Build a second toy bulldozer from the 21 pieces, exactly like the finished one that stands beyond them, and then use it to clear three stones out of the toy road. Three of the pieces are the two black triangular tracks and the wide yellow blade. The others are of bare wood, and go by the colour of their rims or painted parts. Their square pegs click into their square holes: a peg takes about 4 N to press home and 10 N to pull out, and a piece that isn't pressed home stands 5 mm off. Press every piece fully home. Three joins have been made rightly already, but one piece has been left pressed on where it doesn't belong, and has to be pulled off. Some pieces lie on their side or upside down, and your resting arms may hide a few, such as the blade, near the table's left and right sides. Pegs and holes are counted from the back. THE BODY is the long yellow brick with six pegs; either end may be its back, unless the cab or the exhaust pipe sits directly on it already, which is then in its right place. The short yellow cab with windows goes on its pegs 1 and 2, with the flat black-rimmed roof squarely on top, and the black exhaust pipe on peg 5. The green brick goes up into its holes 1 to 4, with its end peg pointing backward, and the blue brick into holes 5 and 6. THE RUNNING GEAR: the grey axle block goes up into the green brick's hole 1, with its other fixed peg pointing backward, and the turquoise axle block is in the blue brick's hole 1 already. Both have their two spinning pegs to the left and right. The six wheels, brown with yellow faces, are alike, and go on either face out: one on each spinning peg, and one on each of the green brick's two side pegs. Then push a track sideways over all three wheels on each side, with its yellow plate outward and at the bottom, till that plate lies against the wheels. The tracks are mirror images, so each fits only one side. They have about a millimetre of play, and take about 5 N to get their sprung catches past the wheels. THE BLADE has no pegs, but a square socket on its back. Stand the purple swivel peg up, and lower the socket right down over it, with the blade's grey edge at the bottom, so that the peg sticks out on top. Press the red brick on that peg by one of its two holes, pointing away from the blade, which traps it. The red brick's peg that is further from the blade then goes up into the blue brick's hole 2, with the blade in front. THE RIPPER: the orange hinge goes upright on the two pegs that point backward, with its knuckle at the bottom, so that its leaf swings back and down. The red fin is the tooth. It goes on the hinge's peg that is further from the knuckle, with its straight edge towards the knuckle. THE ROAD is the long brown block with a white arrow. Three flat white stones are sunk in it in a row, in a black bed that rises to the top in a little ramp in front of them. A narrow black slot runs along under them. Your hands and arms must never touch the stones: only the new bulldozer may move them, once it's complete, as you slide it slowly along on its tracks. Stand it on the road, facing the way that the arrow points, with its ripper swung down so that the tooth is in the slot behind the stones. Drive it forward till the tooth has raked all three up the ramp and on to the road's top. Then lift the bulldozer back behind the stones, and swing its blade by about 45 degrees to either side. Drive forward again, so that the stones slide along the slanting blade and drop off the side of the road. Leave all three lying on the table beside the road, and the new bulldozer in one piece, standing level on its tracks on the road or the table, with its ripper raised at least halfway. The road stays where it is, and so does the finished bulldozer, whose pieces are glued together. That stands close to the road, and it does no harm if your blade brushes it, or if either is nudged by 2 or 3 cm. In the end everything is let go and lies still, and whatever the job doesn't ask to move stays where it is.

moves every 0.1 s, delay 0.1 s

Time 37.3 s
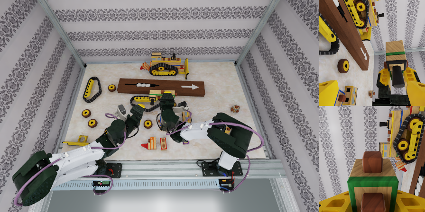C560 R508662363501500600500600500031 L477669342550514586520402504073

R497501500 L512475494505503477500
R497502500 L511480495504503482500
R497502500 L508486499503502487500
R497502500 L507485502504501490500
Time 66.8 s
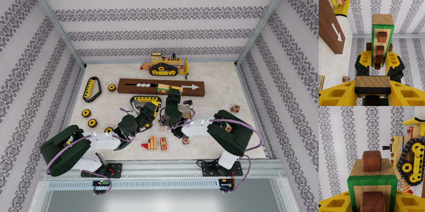C560 R518660368519499598497600502031 L496665348564501577501400500031

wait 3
R500501500 L500501501
R500500500 L500500500500500500490
hold
hold
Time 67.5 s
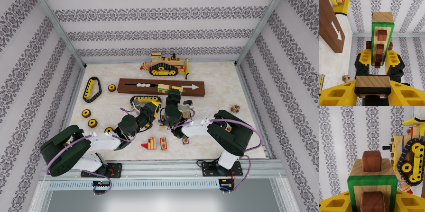C560 R518661368519499598498600501031 L496665348565501576501400500031

hold
hold
R503494500499499497490 L500500498
R505490501497498493490 L500500495
R510483500494497488490 L499500496
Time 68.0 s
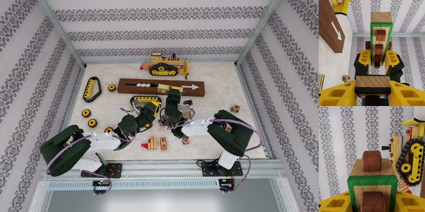C560 R519660368519500598499600501031 L496665348565501576501400500031

R514479499492496483490 L499501497
R517481498489494478490 L499501498
R517487496487493474490 L498501498
R518494494485491472490 L498501498
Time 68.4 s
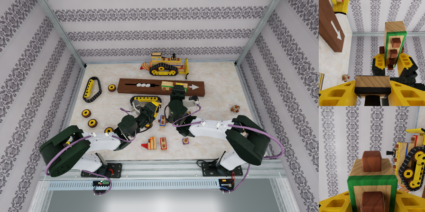C560 R525650367518503598511599495031 L496664347565500576501400500031

R519499491484491471490 L499501498
R519506491483490471490
R518512490482490471490
R513521494481490471490
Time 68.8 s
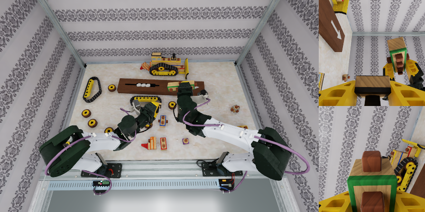C560 R533646365513511599532594485031 L496665347565500576501400500031

R509526497481490472490
R506529500481490474490
R505525500482489476490 L498501500
R505519499484489478490 L498501501
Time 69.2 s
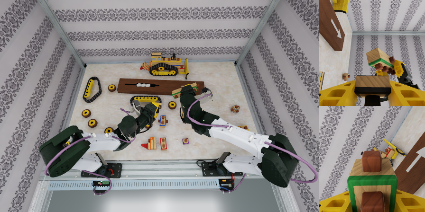C560 R537655364510528596556578472031 L496665346566501575501400500031

R505514499485489480490 L498501501
R506512498485489482490
R507512496484489482490
R509513494484488483490
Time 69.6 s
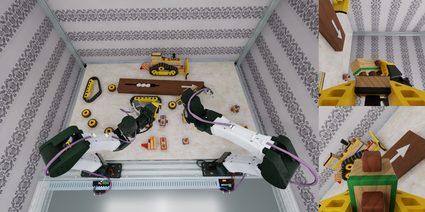C560 R539661363509540591570563466031 L496665346565501576501400500031

R510514492483488483490
R511515490483488484490
R510514488482487485490
R511514486482487486490
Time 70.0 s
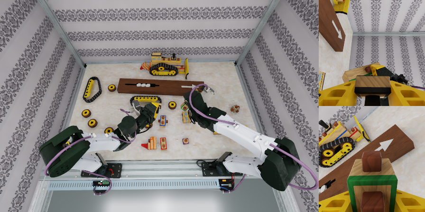C560 R544668360508557582583542463031 L496665346565501576501400500031

R512513484482487487490
R512512481481487488490
R512512479480486488490
R513511476480486490490
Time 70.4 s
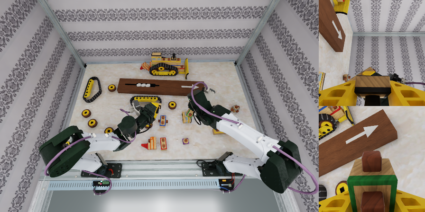C560 R548673356508569572589527464031 L496665346565501576501400500031

R513511474479486490490
R514511471479486492490
R513509469478486493490
R512510468478486494490
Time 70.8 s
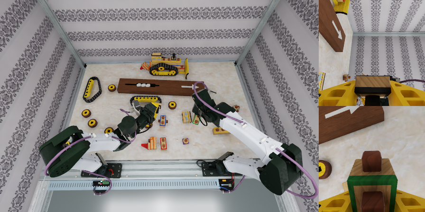C560 R554677347508584554595510470031 L496665346565501576501400500031

R511511467477486495490
R507518472476486497490
R504524477476486498490
R501531483475486499490
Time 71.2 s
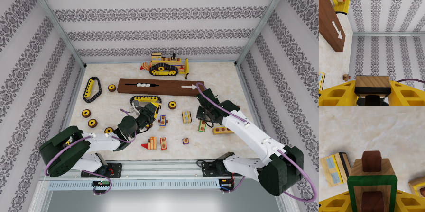C560 R558682340507593536598501478031 L496665346565501576501400500031

R498537486474486500490
R497538487474487503490
R497535487476488505490
R496525488483490505490
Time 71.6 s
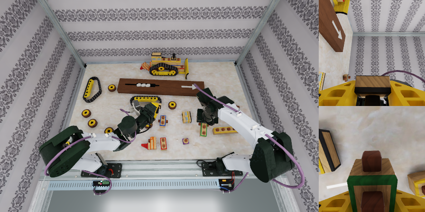C560 R559693337504599514599498487031 L496665346565501576501400500031

R496522490487491504490
R496522491491493503490
R498525491491495502490
R499526491492496502490
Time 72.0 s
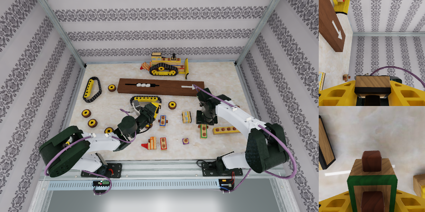C560 R558697336502600507600499492031 L496665346565501576501400500031

R499521493493496502490
R499519494495497501490
R499518495496497501490
R500519493495497501490
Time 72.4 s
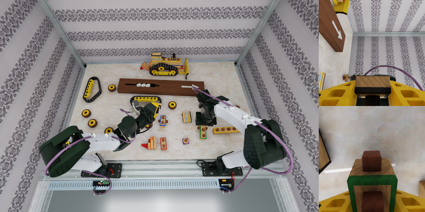C560 R558701336501600505600500493031 L496665346565501576501400500031

R500520493495497501490
R500520494495498500490
R500517494496498500490
R500514494496498500490
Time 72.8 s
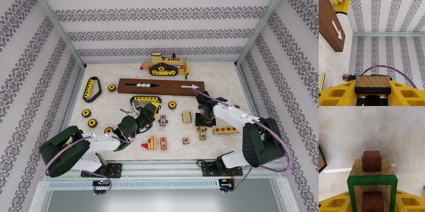C560 R558704336500600504600500494031 L496665346565501576501400500031

R500511493496498500490
R500510493495498500490
R500510492495498500490
R500510492495498500490
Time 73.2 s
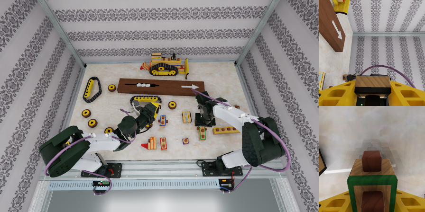C560 R558704336500600505600500494031 L496665346565501576501400500031

R500510492495498500490
R500510492495498500490
R500510492495498500490
R500509492496498500490
R500505494497499500490
R500502497
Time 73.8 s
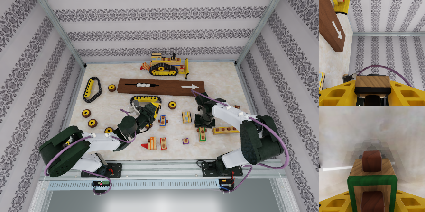C560 R558706334501600501600499495031 L496665346565501576501400500031

hold
hold
R500502499 L500500505501499504490
R500504499 L499501510502497509490
R500505499 L499503517502496515490
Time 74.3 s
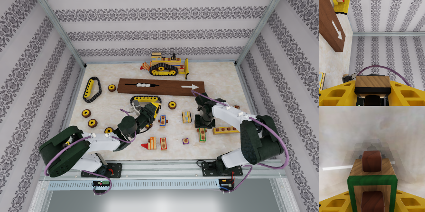C560 R558706334500600501600500495031 L496665346565501576502400499031

R500506499 L498502524503494520490
R500504499 L495501529503493523490
R500503500 L493504529503493526490
R500501500500499500516 L490506527502494528490
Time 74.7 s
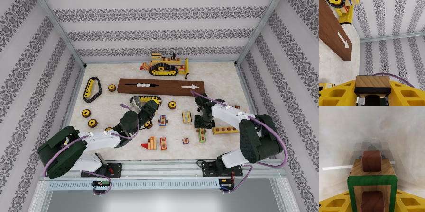C560 R558708334500600501600500495031 L495664353560509580521402495031

R500501500500499500516 L488508525501494530490
R500501499500499500515 L486506524500495530490
L484505522500495530490
R500495499 L482506521499496530490
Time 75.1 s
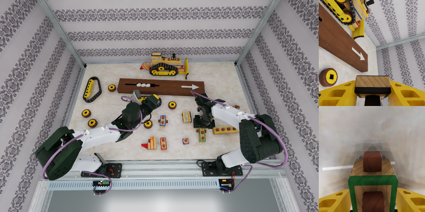C560 R558708334500600501600500495046 L492664360552522583546411495031

R500488499 L480508519498497530490
R500480499 L479512518498497531490
R500473499 L478514517498498530490
R500469501 L478517517497499530490
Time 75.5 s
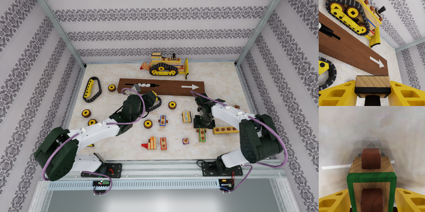C560 R558706334501600500600499495046 L486666365543534584568426495031

R500469500 L477520517496499530490
R501473498 L477523517495500531490
R501475496 L477527517493500531490
R501476497 L475529515492501531490
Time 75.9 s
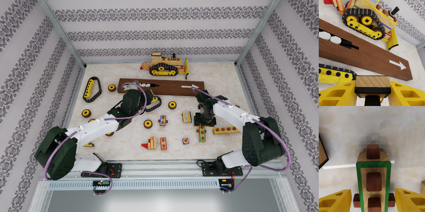C560 R558701335501600500600499495046 L480668369533544584584446496031

R501475498 L474527514491501531490
R501478498 L473526512491502531490
R501482498 L473525512491503530490
R501486498 L472525510490504530490
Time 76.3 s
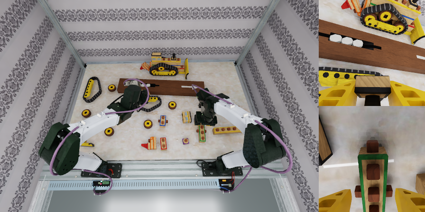C560 R558698335501600500600499496046 L474672372523554581594467496031

R500487499 L471525509488504530490
R500487500 L471523507488504529490
R500487500 L470523506487505529490
R500487501 L468523503486505528490
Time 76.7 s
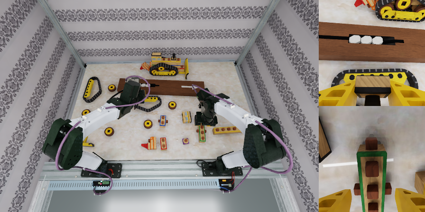C560 R558697334501600499600499496046 L466677375510565576599494492031

R500487501 L467523502485506528490
R500487501 L467522500484507528490
R500487501 L467521499483507527490
R500487501 L467520498482508526490
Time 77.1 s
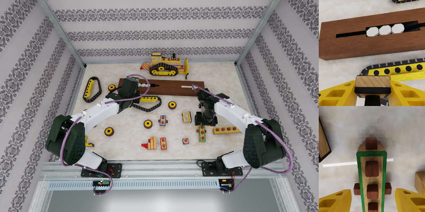C560 R558697334501600499600499496046 L458680377499573568597516484031

R500487501 L466520496481508526490
R500489501 L466519494480508525490
R500494500 L466519492480509525490
R500498499 L466518490479509524490
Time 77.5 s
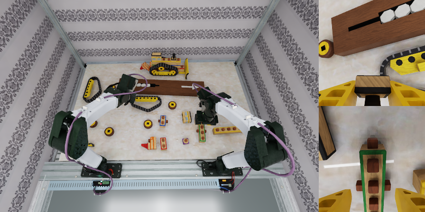C560 R558694334500600501600500496046 L450682377488580559590534473031

L465517489478510523490
L465516488477510522490
L465515487476510522490
L466515485475511521490
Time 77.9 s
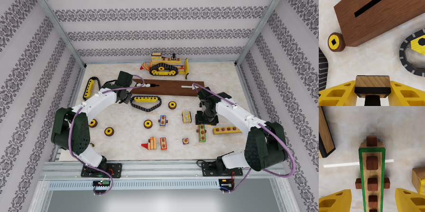C560 R558694334501600500600499496046 L442684376478584549579544458031

L466514483474511520490
L466513481473511519490
L466512480472512518490
L467515478471512517490
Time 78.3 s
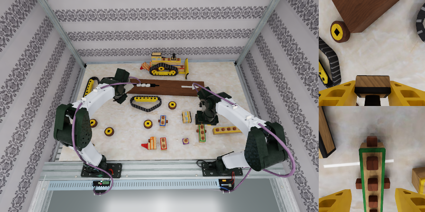C560 R558694334500600501600500496046 L435685375471588539568547444031

L467517477471512517490
L469519476471512515490
L472518477473510513490
L476516479476509511490
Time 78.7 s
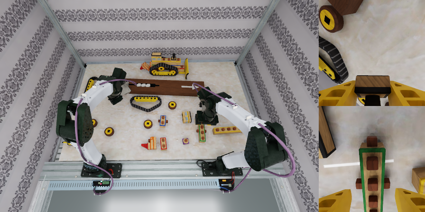C560 R558694334500600501600500496046 L427689371463590525553542426031

L482512482481506508490
L484511483482504507490
L484510483483503506490
L484511483483503507490
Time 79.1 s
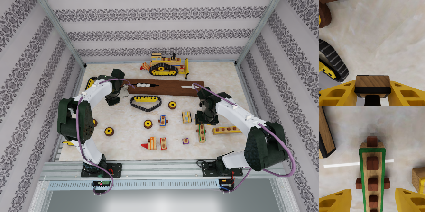C560 R558694334500600501600500496046 L424691370461590520546538420031

L484511483482503507490
L484511483482503506490
L484511483482502506490
L486509483485501505490
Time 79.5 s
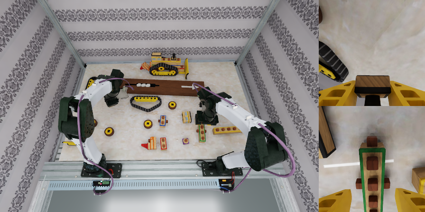C560 R558694334500600501600500496046 L422692369458590515541533415031

L489507484487500505490
L491506485488499504490
L492507485489499504490
L492507485489499503490
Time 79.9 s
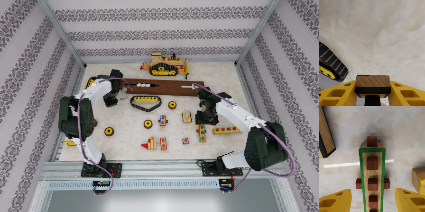C560 R558694334500600501600500496046 L421693369458590514539532414031

L492507485489498503490
L492507486489498503490
L492507486489498503490
L492507485489498503490
L492507485489498503490
L492507485489498503490
L492507486489498503490
L492507486489498503490
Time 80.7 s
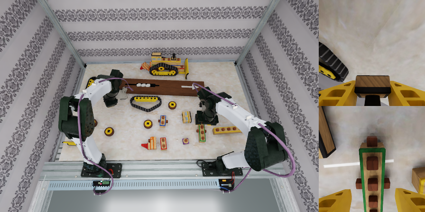C560 R558694334500600501600500496046 L421693368458590513539531413031

L493506486490498503490
L494504487491498503490
L494503488492498503490
L494503488492498503490
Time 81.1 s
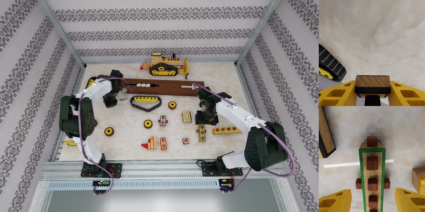C560 R558694334500600501600500496046 L420694368457590511539529413031

L495503489492498503490
L495503489492498502490
L495503489492498502490
L495504488492499502490
L495504488492499502490
L495504488492498502490
L495504488492498502490
L495504488492498502490
L488508483485502504490
L481511479479506506490
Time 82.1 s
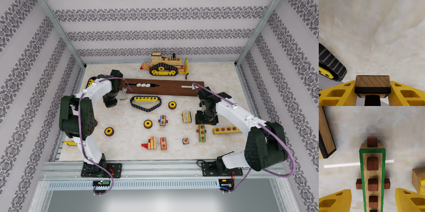C560 R558694334500600501600500496046 L420693368457590511539529412031

L476514475474509506490
L475513473472511506490
L481515477476510504490
L486516480481509503490
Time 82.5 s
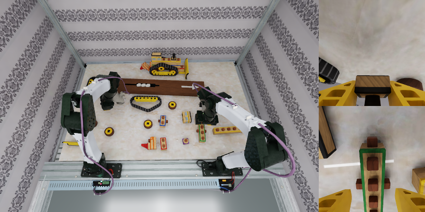C560 R558694334500600501600500496046 L413699364453588497530513406031

L491516483484507503490
L493515483487505502490
L494517484488502502490
L495517485490501502490
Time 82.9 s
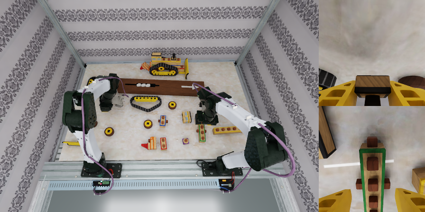C560 R558694334500600501600500496046 L412701362452588493525506403031

L495517486492500502490
L496517487493500502490
L496517488494500501490
L496515489494500501490
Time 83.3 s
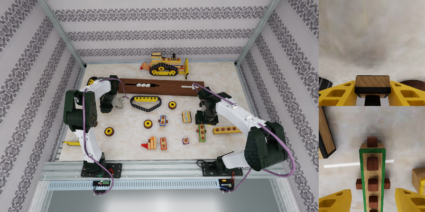C560 R558694334500600501600500496046 L412704362452587492525505403031

L496512489494500501490
L497510488494500501490
L497509488493500501490
L497509487493500502490
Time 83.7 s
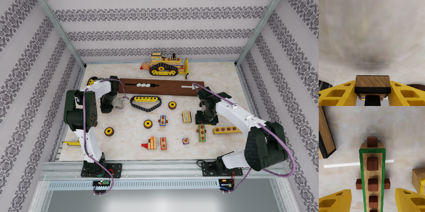C560 R558694334500600501600500496046 L412705362452587493524505403031

L497508487493500502490
L497508487493500502490
L497508487493500501490
L497508487493500501490
L497508487493500501490
L497508487493500501490
L497508487493500501490
L497507488494500501490
L498504491495500501490
L498501494497500501490
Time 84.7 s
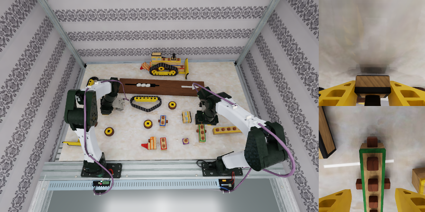C560 R558694334500600501600500496046 L411708360451587489524501403031

L499499495
L499499495
L499499495
L499499496
L499499496
L499499496
L499499496
L499499496
L499499496
L499500496
L500500496
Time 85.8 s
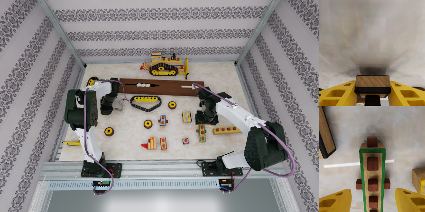C560 R558694334500600501600500496046 L411707360451586489524501403031

L500500497
L500500498
L500500498
L500501498
L500503498
L500504498
L500505498
L500504499
